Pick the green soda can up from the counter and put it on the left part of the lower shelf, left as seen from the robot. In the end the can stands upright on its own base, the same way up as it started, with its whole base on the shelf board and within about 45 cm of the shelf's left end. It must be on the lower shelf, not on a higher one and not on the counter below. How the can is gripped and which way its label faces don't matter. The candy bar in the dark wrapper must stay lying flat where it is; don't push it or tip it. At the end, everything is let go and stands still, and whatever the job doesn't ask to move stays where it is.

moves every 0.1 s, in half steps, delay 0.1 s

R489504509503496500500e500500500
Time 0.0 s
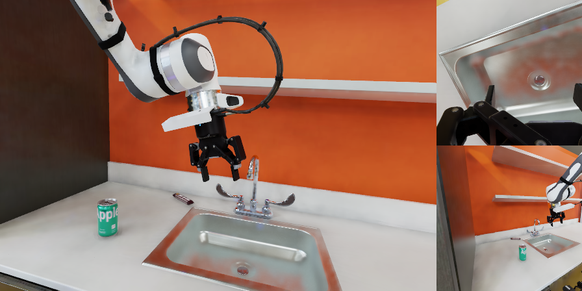C509 R505547382525597491421525555088e431436294

R456516532507488502500e496500498
R406532562515476506500e492500496
R349548586523462510500e487498493
R299558597528450513500e481498489
R265560589534444514500e479498483
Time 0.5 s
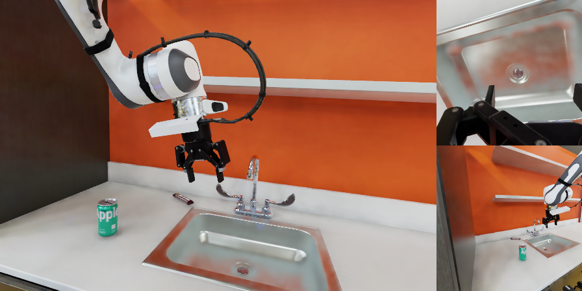C509 R488554395522597505412518545088e430436295

R247556567537442514500e477498475
R249546537538442513500e477498467
R266532507537446511500e479498461
R296520483535452508500e481498456
R334508468531460506500e485498456
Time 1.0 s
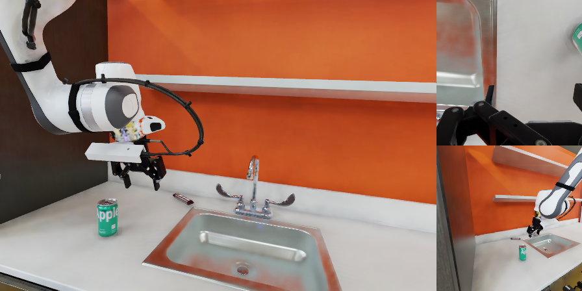C509 R441565405507594533401503513088e427436294

R377500464524468504500e491498459
R422494470517478502500e494498464
R463490479511486501500e498500471
R486490488507492499500
R498490494504496499500
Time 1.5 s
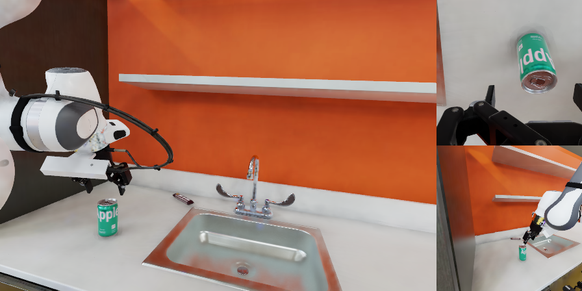C509 R424566401499591542400499500088e425436291

R500490497
R500490497
R500492497
R500492497
R500494497
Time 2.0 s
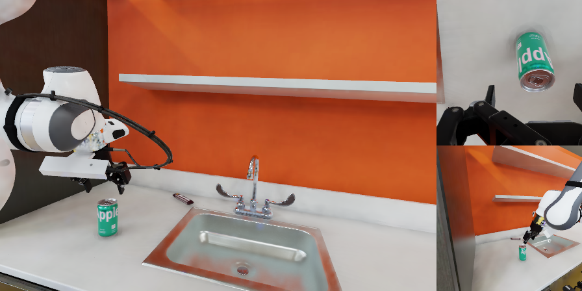C509 R424565401499590544400499499088e425435290

R502496499
R502500499
hold
hold
hold
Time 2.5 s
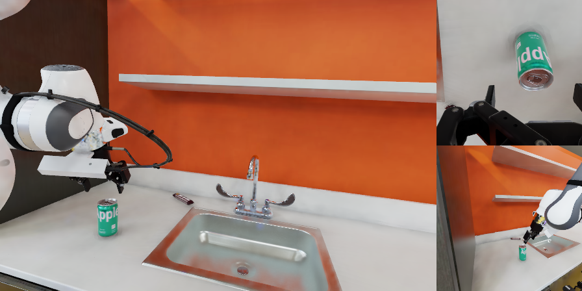C509 R424565400499590544400500499088e425436290

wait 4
R494522515504498499500
R488544527507498499500
R484570541513496500500
R483590549514496502500
R485584545510498503500
R487584548507498502500
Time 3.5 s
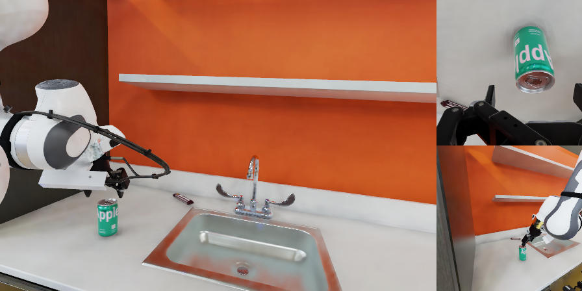C509 R422571404499586551400500497088e424437302

R489576554507498502500
R491562553
R493552546
R494536535
R498520527
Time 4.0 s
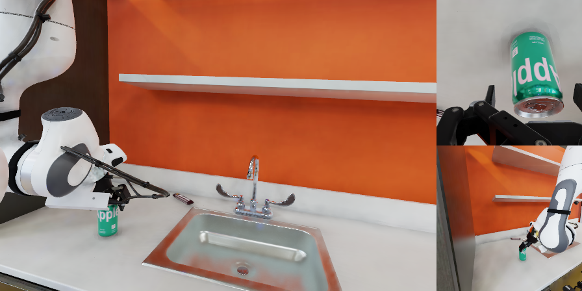C509 R421583410498584553400499496088e426443322

R498510520
R498504514
R500502513
R499502511
R500504510502500499460
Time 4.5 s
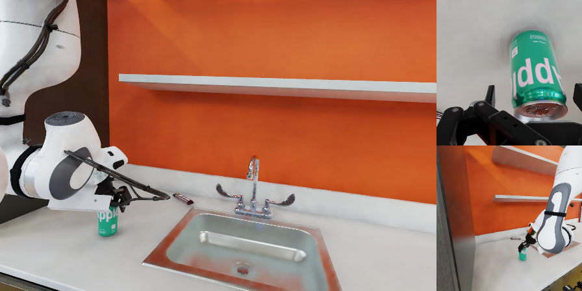C509 R421584412498584554400499496088e427444325

R499506508500500500460
R498506504500500500460
R497504502500500500460
R498502501500500500460
R499500498499500498460
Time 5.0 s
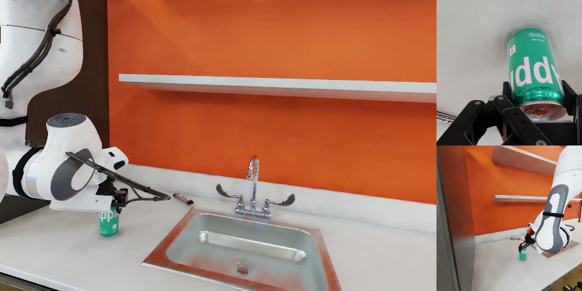C509 R421584413498584554400499496059e427445326

R499484498499500498460
R499468498499500498460
R499434498
R500402497
R502386499
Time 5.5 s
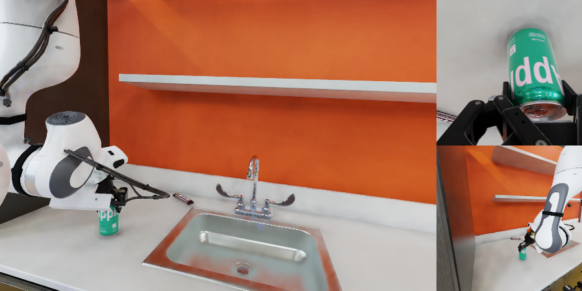C509 R420582414498585553400500496059e426443322

R502384493
R502412486
R501444479
R500470477
R500486477
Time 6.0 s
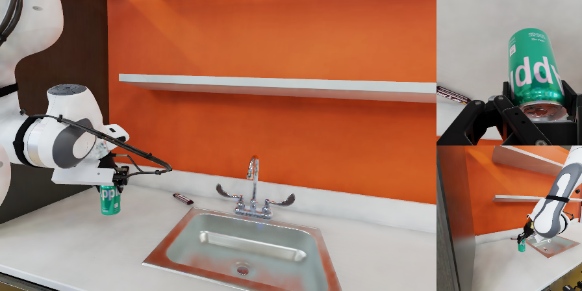C509 R421569415498584554400501495059e425438309

R498490481
R499488486
R498488491
R498490497
R499494498
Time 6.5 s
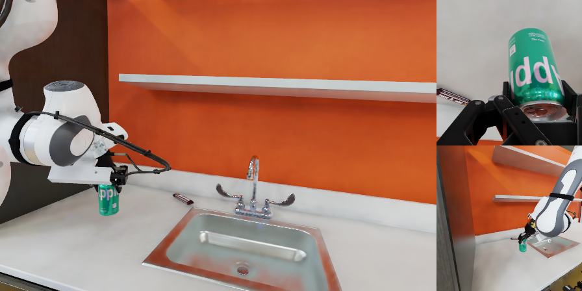C509 R420567413498584554400500496059e424437305

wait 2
R500504503
R501504504
R501504504
R501504504
R501504504
R501504504
R501504504
R501502504
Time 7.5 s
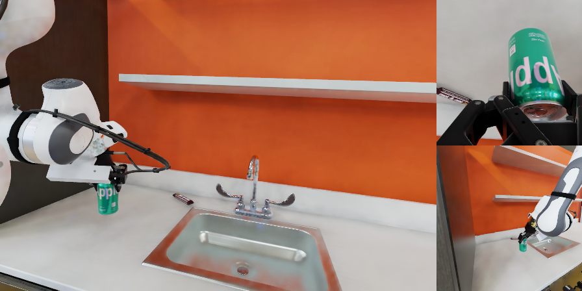C509 R420567412498584554400500496059e424437304

R501502504
R501500504
R502498506
R502498506
R501498504
hold
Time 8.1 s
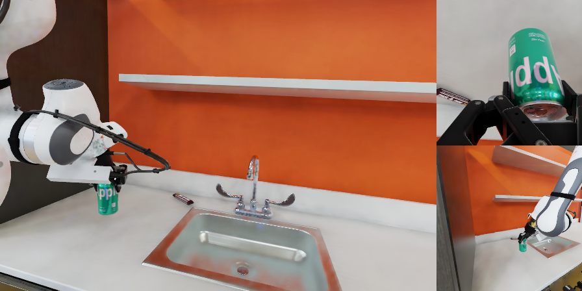C509 R420567413498584554400500496059e424437304

R504472502
R505444503
R509400508
R510362510
R510336513
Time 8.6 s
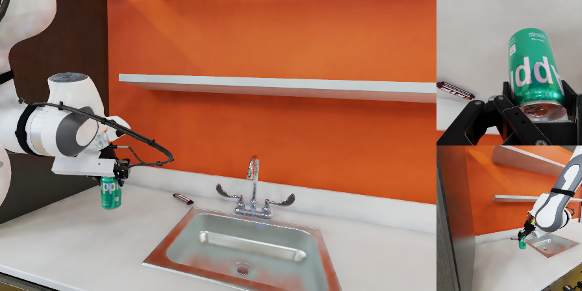C509 R422561415499584554400501496059e425437300

R507326512500502503490e511500356
R507330515e513504378
R508336517500504503490
R507344522
R505350529497504502490
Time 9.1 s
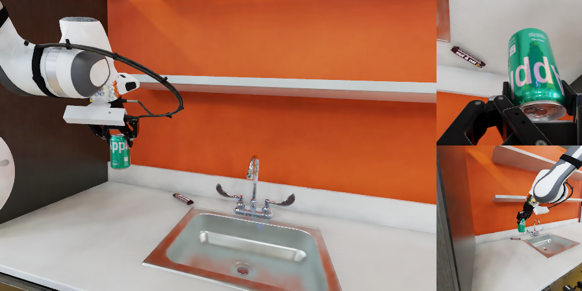C509 R427528422500584555400501498059e425436279

R506352533497504502490
R508352539495504504490
R510354545497504502490
R512354547496504501490
R511356553496504501490
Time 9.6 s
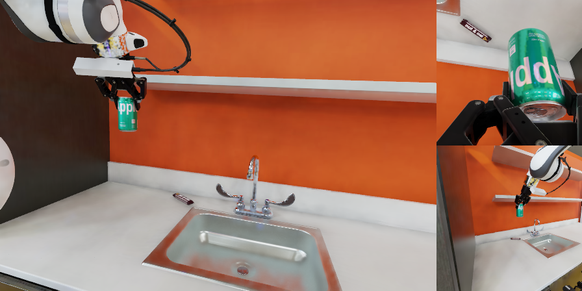C509 R430499429501583555400500501059e426436276

R510358558494504502490
R508360565494504502490
R506362569494504502490
R503362574494504502490
R501360576494504502490
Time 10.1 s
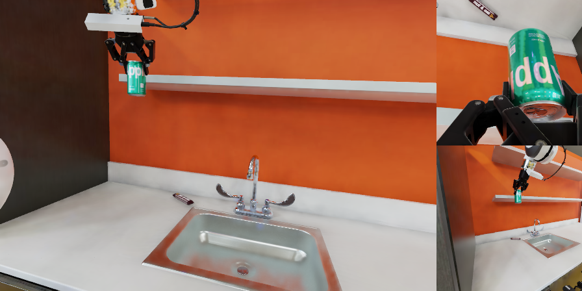C509 R434475436502584555400500504059e426436282

R497364577494502502490
R495370578
R491386576
R490400574497500502490
R490424584
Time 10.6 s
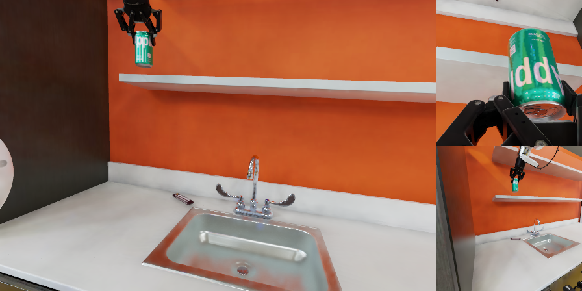C509 R436449448503584554400500506059e427437299

R489442593
R489466606
R488486614
R486494598
R486512595
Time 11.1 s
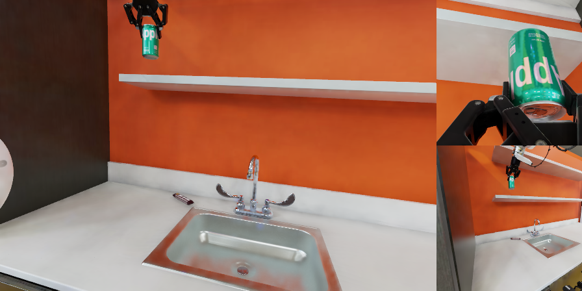C509 R438443463504585553400500506059e428442319

R485522591
R484520576
R482532570
R482544565
R481550553
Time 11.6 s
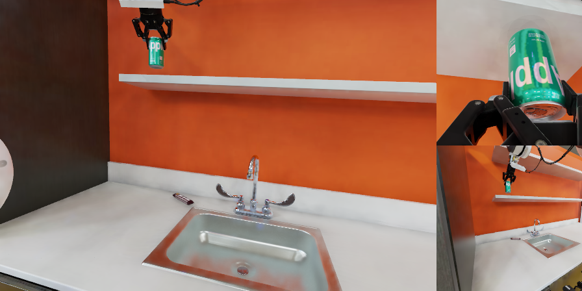C509 R439450476504585552400500507059e429449334

R482548545
R480536533
R479526522
R479514509
R477512503
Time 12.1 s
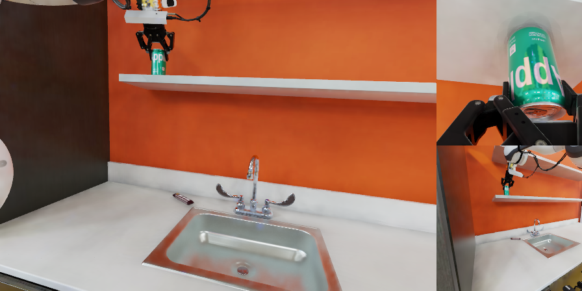C509 R439457482504585553400501507059e429452338

R477512500
R477512500
R477512500
R477512500
R479510499497498502530
R478510497497498502530
R479502489497498502530
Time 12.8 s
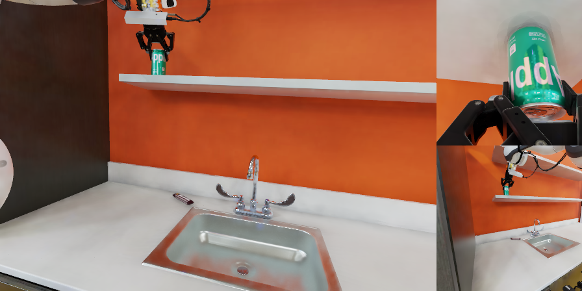C509 R438457483504585553400500506066e429452337

R481490479497500502522
R488470459498500501513
R493454437
R493440411
R494432393
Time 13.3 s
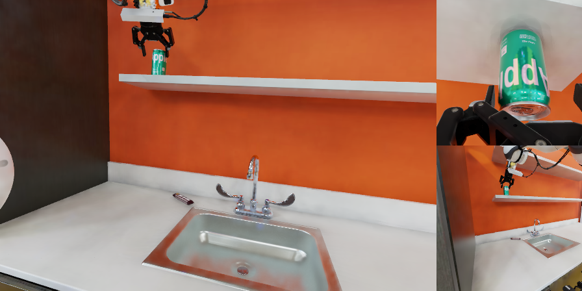C509 R436454480503584554400500506089e428450335

R494430393
R493434401
R495446425
R495458448
R496478470
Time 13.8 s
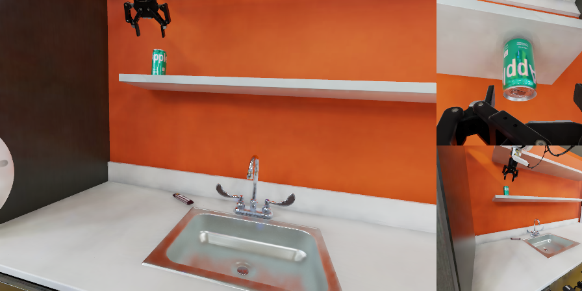C509 R436441465503584554400500506089e428443323

R496492485
R497496492
R497498492
R498498494
R498498494
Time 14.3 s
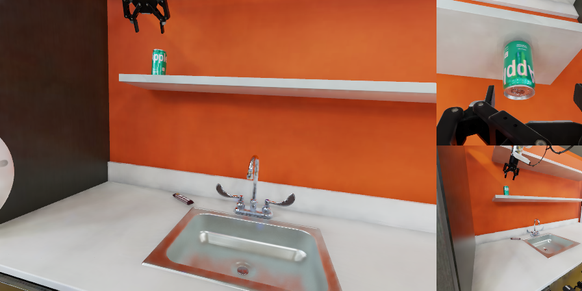C509 R436440462503585553400500506089e428443322

R496496495
R498494497
R499492498
R500494500
R500496503
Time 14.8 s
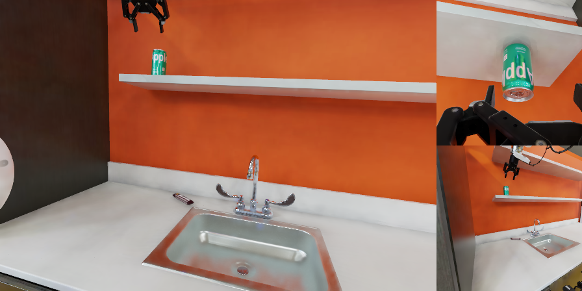C509 R435439461503585552400500506089e428443322

hold
R501502504
R501502504
R501502504
hold
hold
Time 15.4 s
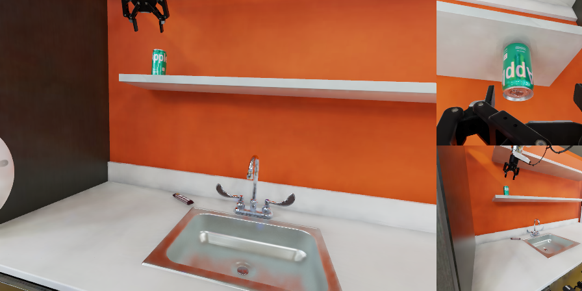C509 R435439462503585552400500506089e428443322

hold
hold
hold
hold
hold
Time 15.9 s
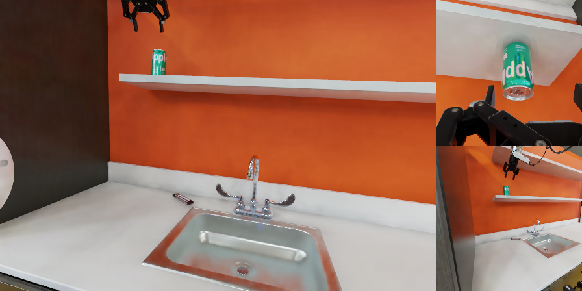C509 R435439462503585552400500506089e428443323

hold
hold
hold
hold
hold
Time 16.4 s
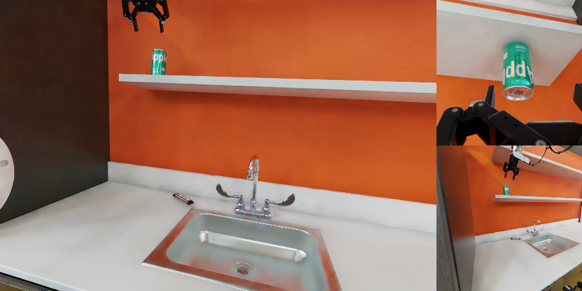C509 R435439462503585552400500506089e428443323

hold
hold
hold
hold
hold
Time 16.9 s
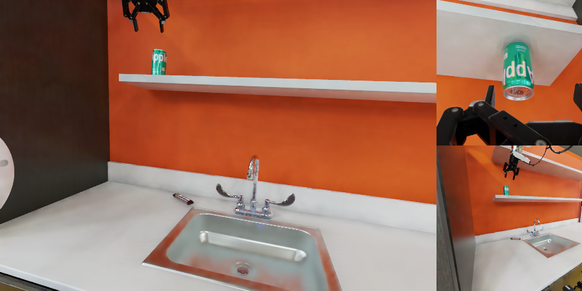C509 R435439462503585552400500506089e428443323

done
